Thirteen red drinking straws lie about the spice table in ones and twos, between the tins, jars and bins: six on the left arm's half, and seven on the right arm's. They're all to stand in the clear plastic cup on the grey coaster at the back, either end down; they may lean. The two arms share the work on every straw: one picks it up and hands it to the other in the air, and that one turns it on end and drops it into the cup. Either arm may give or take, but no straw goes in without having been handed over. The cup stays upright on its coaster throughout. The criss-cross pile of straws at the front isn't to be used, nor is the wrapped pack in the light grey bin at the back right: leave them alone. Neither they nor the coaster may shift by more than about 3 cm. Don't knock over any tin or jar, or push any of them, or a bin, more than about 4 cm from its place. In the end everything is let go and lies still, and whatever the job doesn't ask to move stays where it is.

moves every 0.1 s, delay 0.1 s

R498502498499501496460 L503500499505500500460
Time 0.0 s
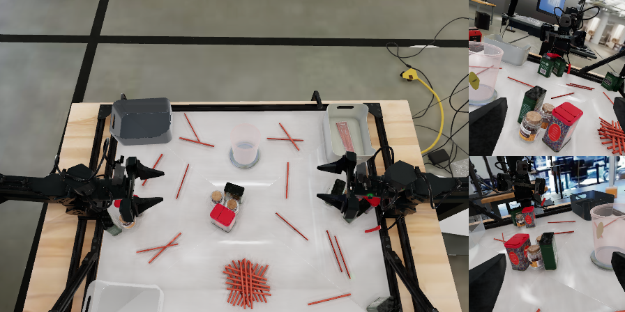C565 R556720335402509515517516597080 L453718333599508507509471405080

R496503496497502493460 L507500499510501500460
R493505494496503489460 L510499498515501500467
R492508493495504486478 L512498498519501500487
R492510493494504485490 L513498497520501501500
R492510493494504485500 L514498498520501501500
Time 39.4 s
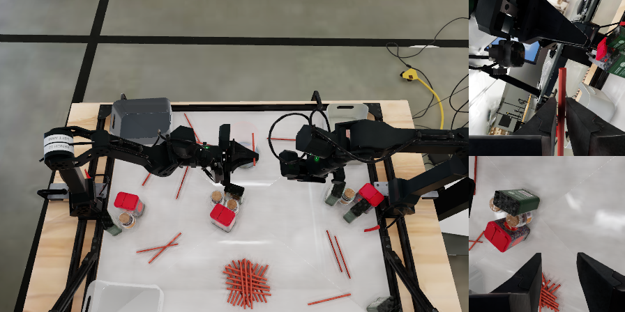C565 R540715333456590500590544504025 L516708349600500496499593464006

R520514478501498493500 L495502511487501500495
R520515477501498492500 L496502512487501500495
R519515477501498492500 L496503512487502499495
R518515477501498493500 L496503513487501499495
R519516477501498493500 L496504513487501500495
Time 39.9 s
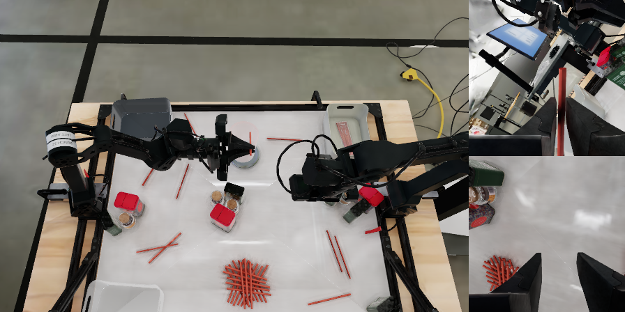C565 R549722322467594500594533508025 L514708355600497495499583444006

R519516477501498493500 L496503511487502500495
R518515478501499493500 L496504512486501499495
R517516477501498492500 L497504511486501499495
R517517477501498492500 L498505512487501500495
R518518477500498493500 L498504513487501500495
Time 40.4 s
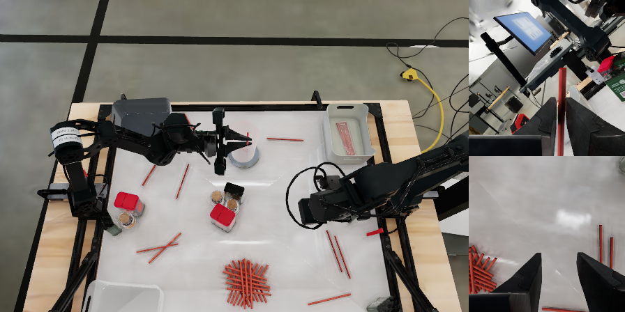C565 R558730311479598501597521512025 L512709362600495495500567426006

R518517477500498493500 L497503513487501499495
R517517477501498493500 L497504512487501499495
R516517477501498493500 L498504512487502499495
R517518478501498492500 L498505512487502499495
R517518477501498492500 L499505512487501499495
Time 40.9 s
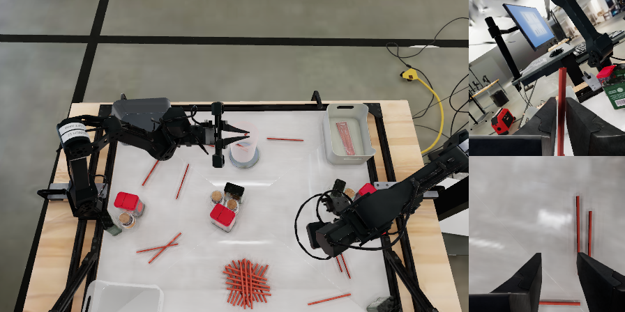C565 R567739298492600502598508516025 L511711368600492494499547412006

R517518477501498493500 L499506512487501499495
R517518477500498493500 L499506511487501499495
R517518478500498493500 L499506511487501499495
R516518479501498493500 L499507511487501500495
R510512487501499495500 L499505506492501500495
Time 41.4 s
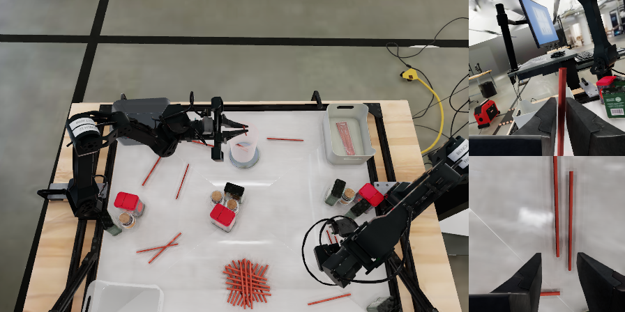C565 R575748287504600504598496520025 L511714375599489496499526403006

R508510489500499496500 L500505504494501500495
R508510489500499496500 L500506504493501500495
R508510488500499497500 L501505504493501499495
R507508491500499497500 L500505504494500499495
R504504495 L500503502
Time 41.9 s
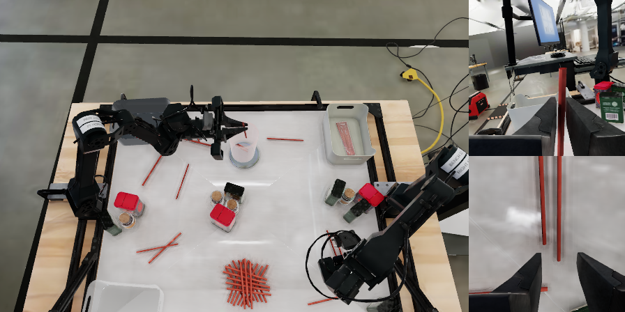C565 R579753282509599504597490520025 L511717376599488496498515401006

R503504497 L500503501497500500495
R503504496500500499500 L500503501
R503505496 L501504501497501501495
R503504496501500498500 L500503501
R503504497 L500503501498500500495
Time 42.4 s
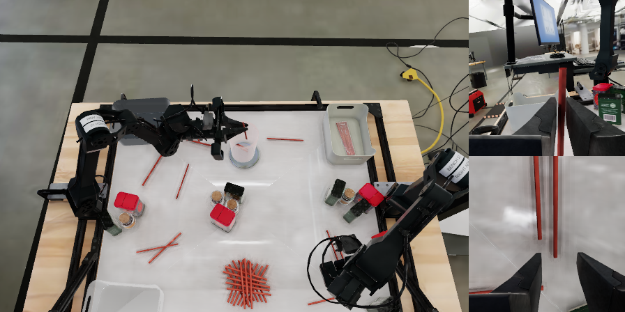C565 R580755281511599504597488521025 L511717377599488496498512401006

R503503497 L500504500497500500495
R503503497500499499500 L500503501
R503503498 L500503500
R501502499
hold
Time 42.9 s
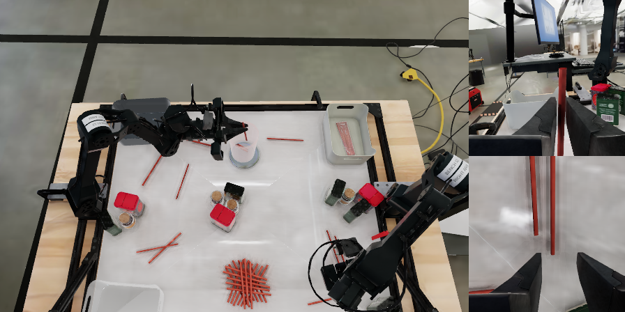C565 R581756279513599505597486521025 L511718377599488496497509400006

hold
hold
hold
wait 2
R500506498
R500511497
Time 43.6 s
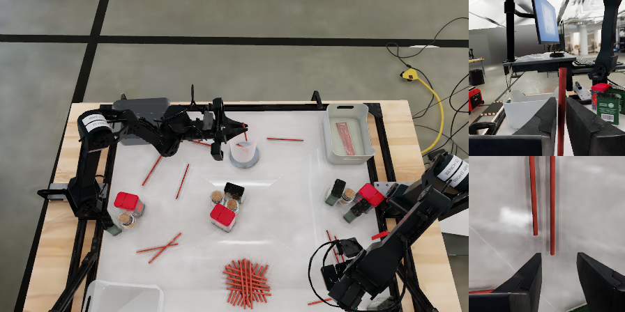C565 R581757279513599505597486521025 L511719377599488496497509400006

R501512496
R501507498
R500505500
R500505500
R500506499
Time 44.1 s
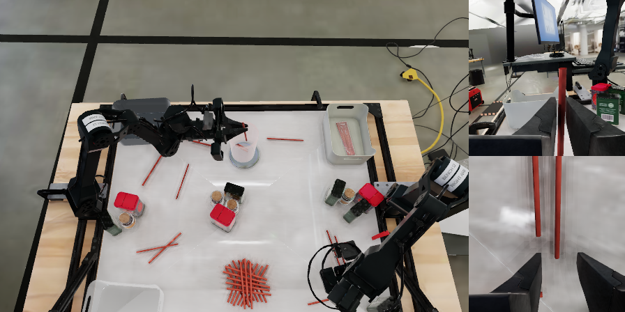C565 R582761278513599505597486522025 L511719377599488496497509400006

R500506500
R500506500
R500506500
R501505500
R500503500
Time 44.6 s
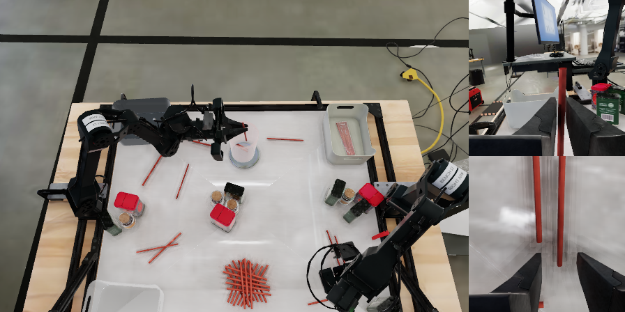C565 R582763278513599505597486522025 L511719377599488496497509400006

hold
hold
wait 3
R500500500500500500475 L500500500499500500529
R500500500500500499475 L500499501499500500529
R500500500500500500486 L500500501500500500523
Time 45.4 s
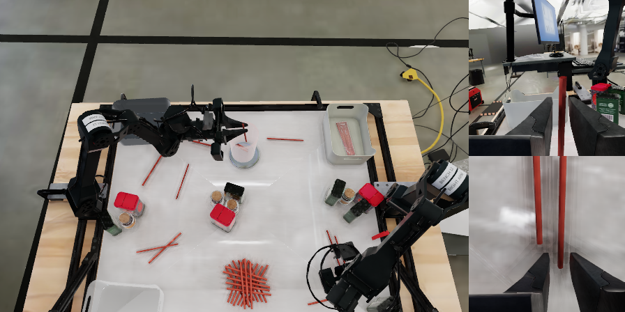C565 R582764278513599505597486522009 L511719377599488496497509400020

L500499500500500500505
hold
hold
hold
R499492501 L499496493505500500500
R498485501 L499493486509499500500
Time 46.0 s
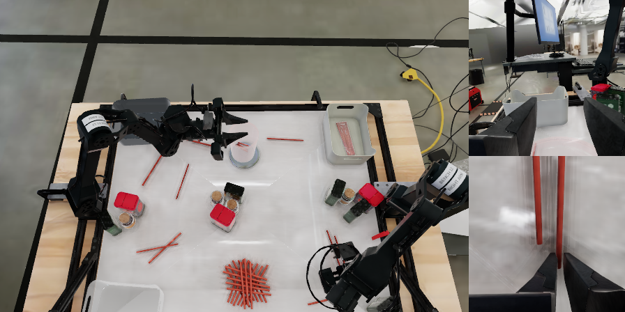C565 R581763278513599504597487522004 L510718376599488496497510400034

R492475504499500502497 L499491477514499501500
R486469507499501505497 L499490473516498501500
R488477506500501505497 L499493481512499501500
R487480508500502505497 L500497483511499501500
R482477511499502507497 L501497481511499501500
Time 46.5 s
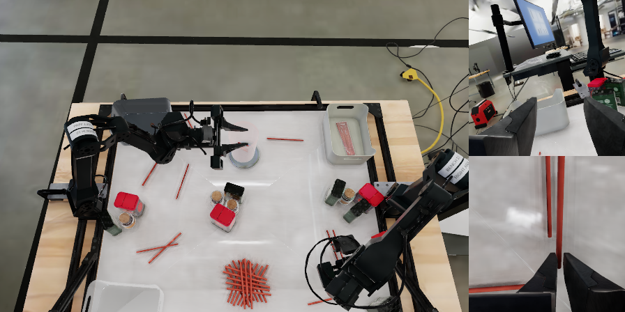C565 R577752280508600504598492520004 L510714366599490495498531405034

R478474512499502508497 L501497477513499501500
R478475513500502508497 L502498477513498501500
R477475514499502508497 L503499476514498501500
R478478514499502508497 L503500478513499501500
R477478514499502509497 L504501477513499501500
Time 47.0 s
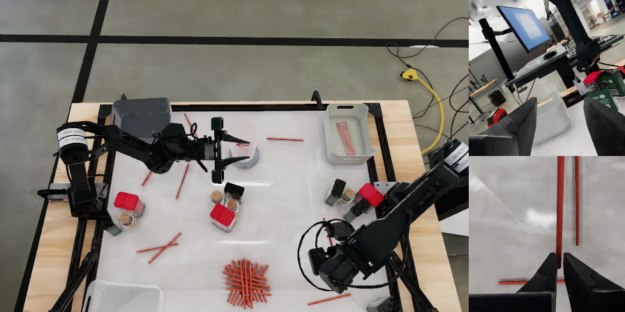C565 R566739288494600502598505517004 L511713354600493494499554416034

R476478514499503509497 L505501475515498501500
R481483511499502507497 L504500479512499501500
R481483512499502508497 L505502478513499501500
R477481514499502510497 L507503474515499501500
R482485511500502508497 L506502480512499501500
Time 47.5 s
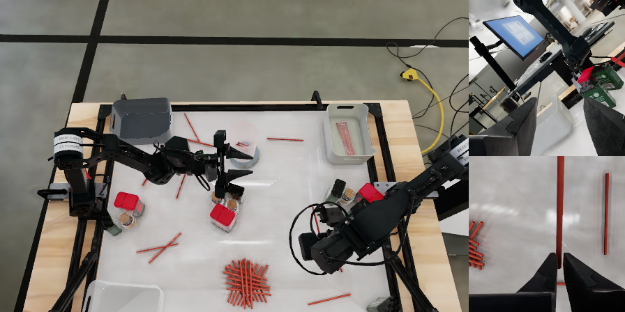C565 R555730294480598501597520512004 L514714342600496494499572431034

R483485510500502508497 L507502480513498501500
R478482513499503510497 L510504475515498501500
R473478516498503512497 L513504468519498501500
R473479516499503512497 L514505470520498501500
R474480515499503512497 L515503472520499501500
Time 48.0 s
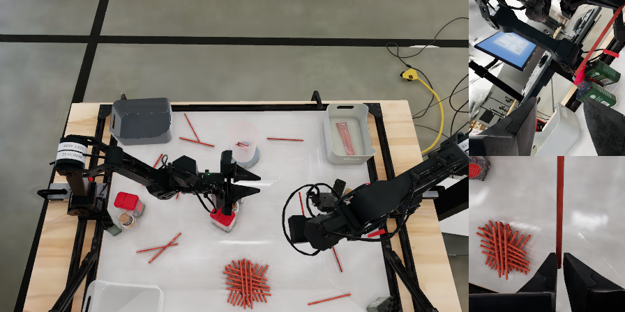C565 R544722301464593501593536508004 L519716329600499495499589454034

R475480515499503512497 L516501473519498501500
R485488509499502507497 L511501486511498501500
R487488507499502507497 L510494488512499501500
R485486509499503510497 L511487488515499501500
R482484512499503512497 L515484486519499501500
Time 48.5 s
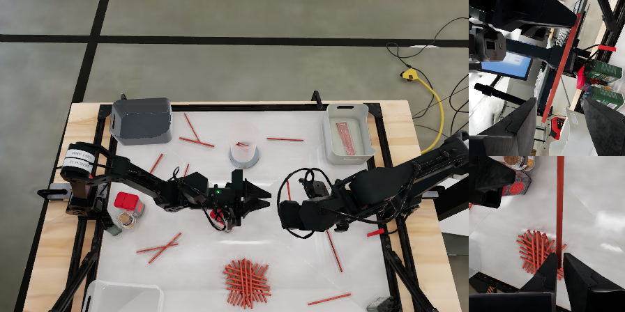C565 R535715306450586501586550503004 L525714320600502496497598480034

R483485511499503512497 L517485491519498501500
R486487507499502509497 L515487496514498501500
R489489505500502506497 L513491499508499501500
R494493502500501503497 L507495500
R498498500 L502498500
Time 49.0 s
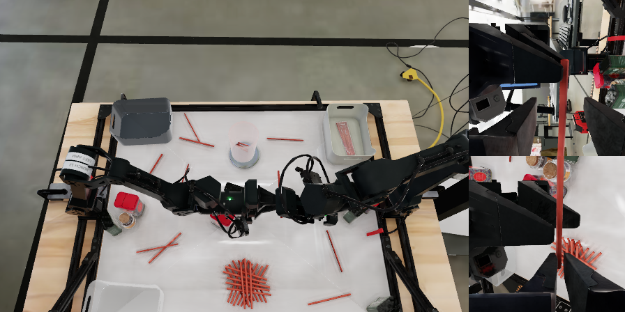C565 R529709309439579502579561499004 L531709317600504498496600500034

hold
hold
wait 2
L500500500500500500466
L500501500500500500466
L500500500500500500479
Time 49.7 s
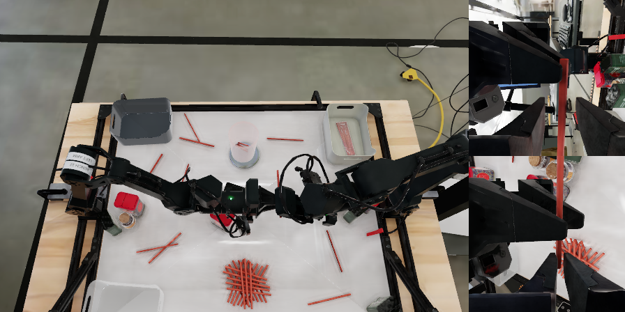C565 R528709309438579502579562499004 L531709317600504499496600500006

L500500500500500500495
L500500501500500500495
L500501500500500500495
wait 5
R503496500500500500523
R506493500500500500523
R515495499500499498517 L499499502498500500496
R522499497501498496500 L497499505494501500495
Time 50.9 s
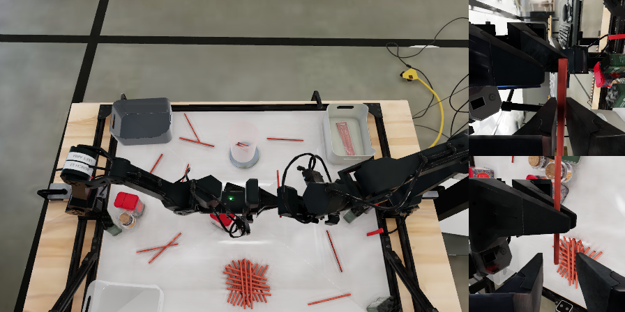C565 R531708309439579502579561500025 L531709317600504499496600500005

R527507496501498493500 L492499513488501499496
R529514495501497491500 L489498519483501498495
R529519495501497490500 L486498524481501498496
R527521495501497490500 L485498526481502499495
R526523494501497490500 L485500528481502499496
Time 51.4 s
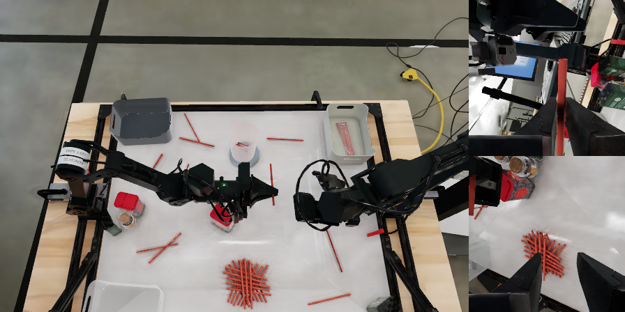C565 R545714307451587501587549505025 L526709327600502497498596473005

R525524494501497491500 L486500527481502499495
R523526494501497491500 L486499528481502498495
R522526494501496490500 L486500528481502498496
R521527494501496490500 L487501528481502498496
R520528494501496490500 L488502529481502499496
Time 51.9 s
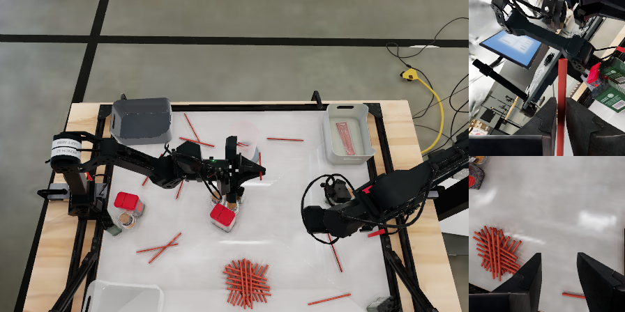C565 R557727304466594500594533511025 L519709342600498495499581442005

R518529495501497491500 L488502529481502499496
R518529495501497491500 L489502528481502499496
R517530494501497490500 L489503530481501498496
R516530494501497490500 L490505529481501499496
R514530495501497491500 L491506529481502499496
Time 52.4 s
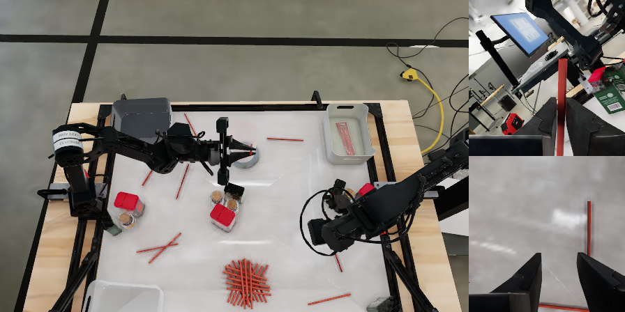C565 R566741301483598501597517516025 L514710357600494495500557418005

R514531496501496490500 L492506529481502498496
R512531496501497490500 L493507528482502498496
R510528496500497492500 L494506526484501499496
R507520497500498494500 L496505518488501499496
R505516499501498496500 L498506514489501499496
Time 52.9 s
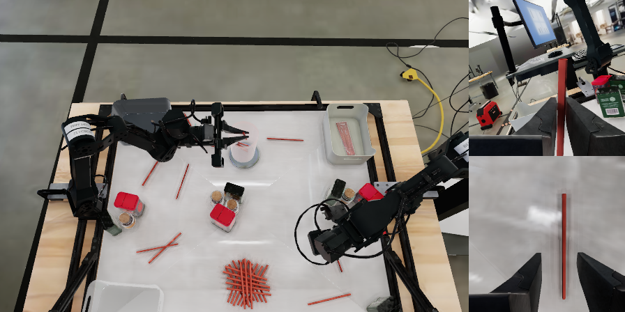C565 R571754300496600501598503520025 L511713369599491496499533405005

R503515498501498497500 L499506513490501499496
R504515499500499497500 L499505513491501499496
R503512499500499497500 L499504511492501499496
R501506499 L500502505495501500496
R501505500 L501502503497500500496
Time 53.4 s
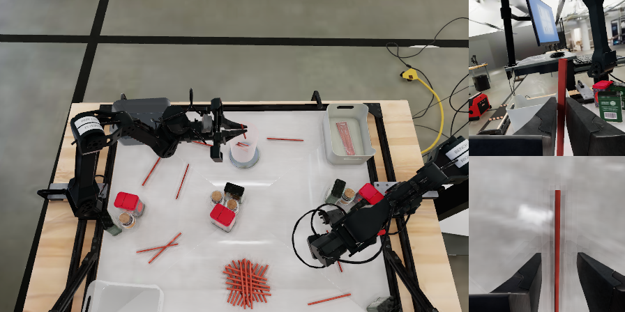C565 R573761299502600502597498522025 L510716375599489496498516401005

R500505500 L502504503496500500496
R500506500 L501503504496500499496
R499505500 L501503503496501499496
R500505499 L501503503497501500496
R500505500 L502503503497500500496
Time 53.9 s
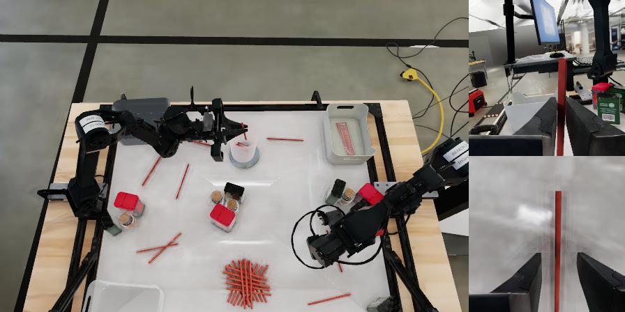C565 R573763299502600502597498522025 L511718376599488497498511401005

R500505500 L502503503497500500496
R500503500 L501502501
hold
hold
hold
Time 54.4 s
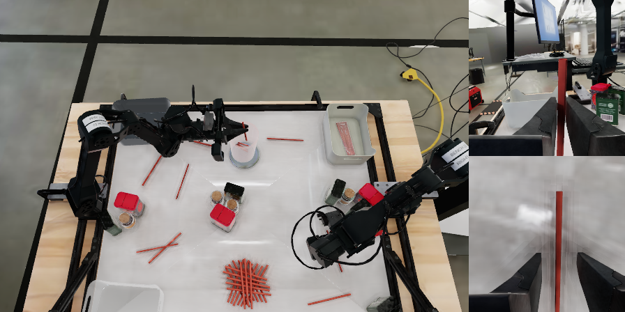C565 R573764299502600502597498523025 L511719377599488497498508400005

R501501500500500500475 L500500500500500500530
R501501500500500499475 L500500500500500500530
R501501501500500499486 L500500500500500500523
hold
hold
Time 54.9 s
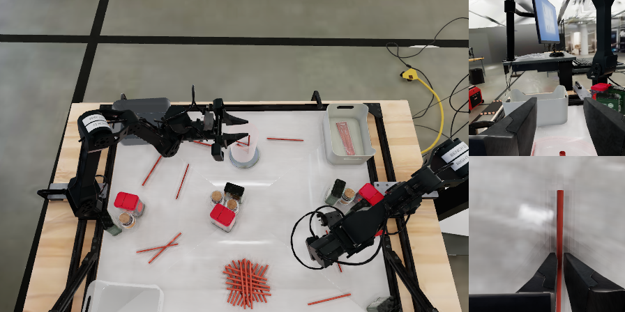C565 R573764299501600501597499523004 L511719377599488497498508400034

hold
hold
R500493501 L499495493506500500500
R499485502 L498491486513499500500
R493474505500501503497 L499489477518498501500
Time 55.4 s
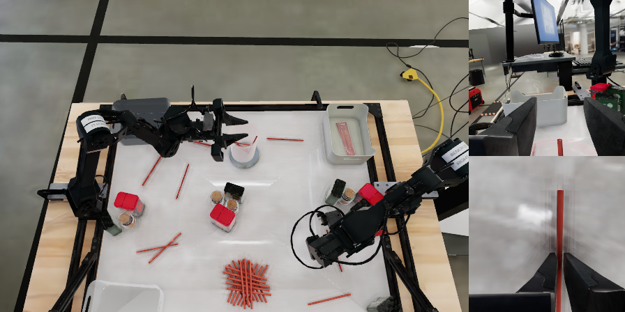C565 R573762299502600502597497522004 L511717374599488496498516401034

R488468508499501506497 L499490473519498502500
R490476506499501505497 L500492480513499501500
R488478508499501505497 L501496483511499501500
R484475512499502506497 L502497481512499501500
R482471514499503507497 L502497478514499501500
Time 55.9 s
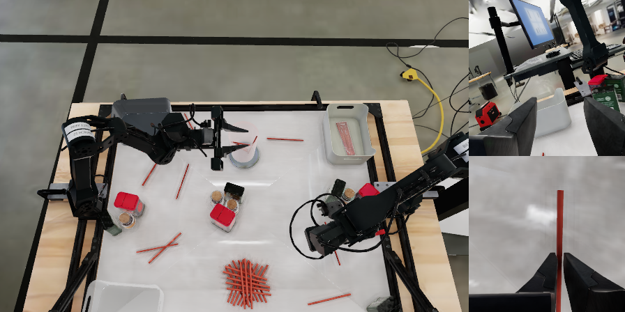C565 R567749304494600500598506520004 L511714363600492495498541409034

R481472515499503508497 L503499478514499501500
R480473517499503508497 L504500478514498500500
R479474517500502508497 L504500477514499500500
R479475517500502508497 L506501477515499501500
R478474517499503509497 L507501476515498501500
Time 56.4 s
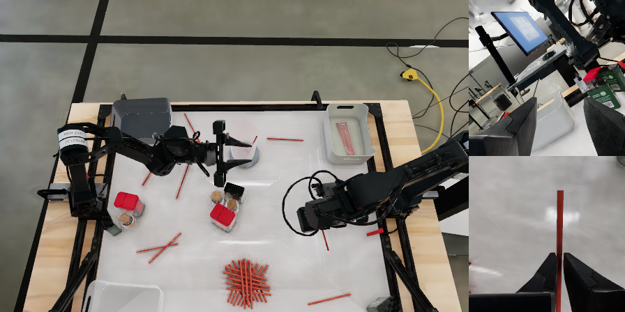C565 R559738311483599500597517516004 L513713353600494494499560420034

R480478516499503508497 L506502479513498501500
R480478516499502508497 L507503478514498501500
R478478518499502509497 L508504476517499501500
R482481514499502507497 L507503480514499501500
R483482514499502507497 L509503480514499501500
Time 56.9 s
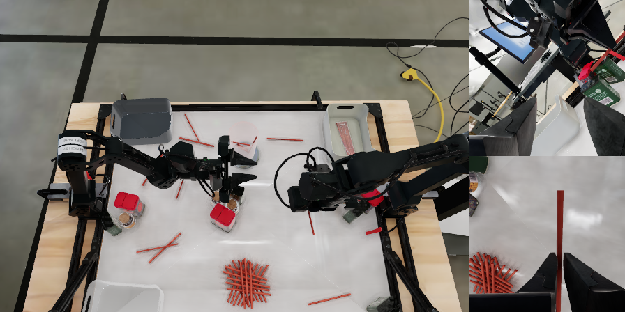C565 R549727320470595500595530511004 L516715341600497494499579439034

R479479516499503509497 L512503477516498501500
R483484513499503507497 L509503481513499501500
R484484513499502508497 L511502482514498501500
R481482515499503510497 L514501480517498501500
R485485512499502508497 L510501484513499500500
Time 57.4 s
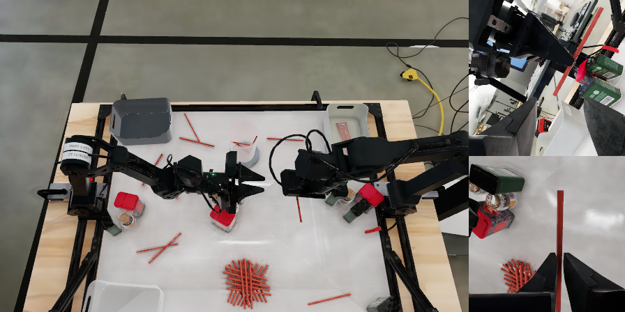C565 R539719327456590500590544506004 L522717330600500496498593464034

R488487510499502507497 L509495489513499501500
R486485512499503509497 L512487487516498501500
R483483514499504511497 L516483487521498501500
R483483512499504512497 L517485492521498501500
R486485508499503509497 L515487498515498501500
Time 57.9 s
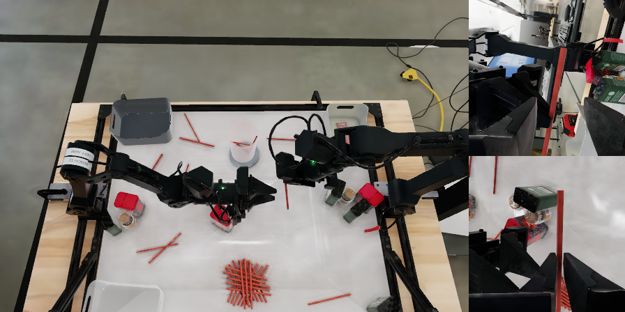C565 R532712333443582501582557500004 L528712324600503497497600492034

R488488504499502507497 L512490498508500501500
R494493502500501503497 L507495500
R498497501 L503498500
hold
hold
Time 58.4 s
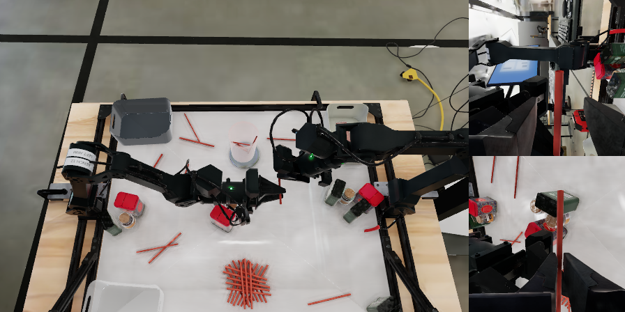C565 R529709334439579502579561499004 L532710324600504498496600500034

hold
L500500499500500500466
L500499500500500500466
L500500500501500500479
L499501499500500500494
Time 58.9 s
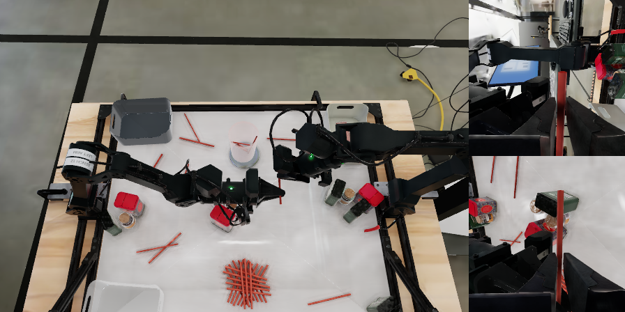C565 R529709334439579502579561499004 L532709324600504498496600500006

L499502499500500500495
L500500500500500500495
hold
hold
hold
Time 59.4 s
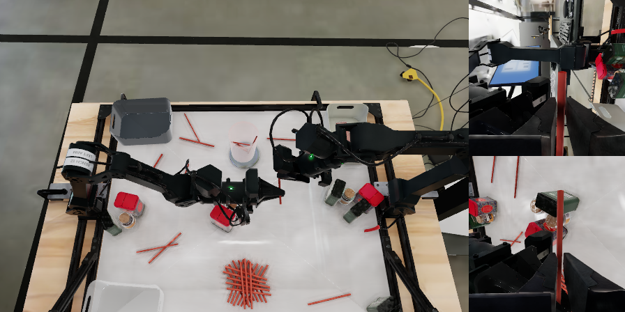C565 R529709334439579502579561499004 L532709324600503498497600500006

hold
R503496500500500500523
R507493500500500500523
R513494507501496499517 L498499502497500500495
R518500513503492497500 L496496503494500499495
R520504519504487495500 L491493510489501499495
